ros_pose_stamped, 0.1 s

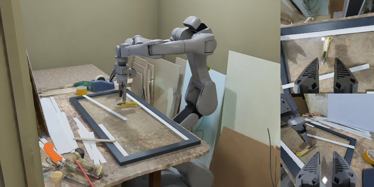R 426 -361 146, 54 48 -69, 66 -75 0, 59. L 421 -176 79, 0 -7 -100, -3 100 -7, 70. Camera 975 1684 816, -32 -88 -34, -94 35 0
right_pose: {position: {x: 0.4255, y: -0.3613, z: 0.1463}, orientation: {x: -0.859, y: -0.325, z: -0.370, w: 0.141}}
right_gripper: {position: 0.0595}
left_pose: {position: {x: 0.4212, y: -0.1758, z: 0.0794}, orientation: {x: -0.014, y: 0.999, z: -0.037, w: 0.001}}
left_gripper: {position: 0.0701}

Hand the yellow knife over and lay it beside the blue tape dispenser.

right_pose: {position: {x: 0.4249, y: -0.3615, z: 0.1452}, orientation: {x: -0.859, y: -0.325, z: -0.368, w: 0.141}}
right_gripper: {position: 0.0594}
left_pose: {position: {x: 0.4203, y: -0.1862, z: 0.0772}, orientation: {x: 0.026, y: 0.999, z: -0.020, w: 0.015}}
